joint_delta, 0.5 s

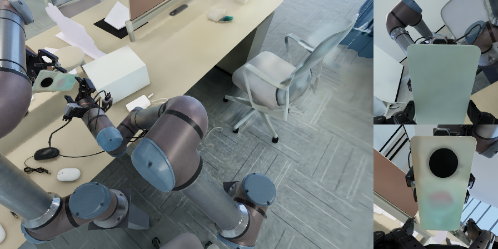R joints 146 -51 97 -227 -109 142, 409 389 330, 80 59 2, 46 -64 62, 88. L joints 111 -71 72 -40 -126 21, 406 418 361, -38 -77 -52, -46 64 -61, 84. Camera -144 -29 928, 51 -3 -86, -6 -100 0

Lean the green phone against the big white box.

R496514479501500490500 L500500500500500500460
